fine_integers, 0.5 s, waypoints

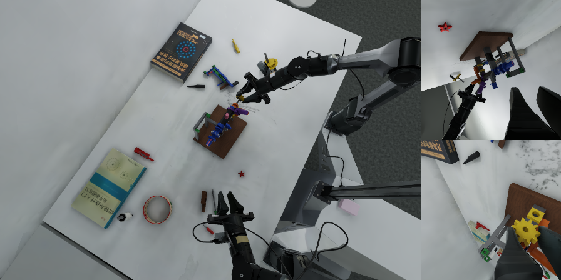R 399 -146 128, 57 46 -69, -79 7 -61, 32. L 281 214 179, 60 -65 -47, 80 48 36, 26. Camera 321 237 876, 13 -22 -97, -87 -49 0
39906,-14594,12771,-17270,15665,-1557,3196,28113,21377,17909,12016,16855,-2515,2631

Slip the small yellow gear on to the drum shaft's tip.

39662,-14572,12327,-17359,15751,-1401,2088,28109,21386,17906,11998,16869,-2516,2620
